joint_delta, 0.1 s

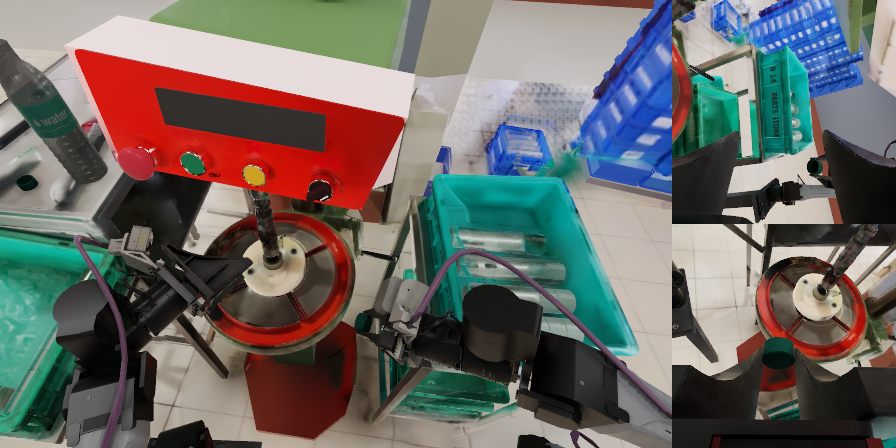R joints 65 64 69 -23 -2 -14, 160 15 322, 39 87 -31, 92 -33 23, 29. L joints 18 37 45 -10 52 -64, 234 222 342, 83 -56 -3, -22 -36 91, 80. Camera -48 70 805, 64 -1 -77, 2 -100 3

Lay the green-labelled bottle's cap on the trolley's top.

R517500360783515627471 L385481409559486313499
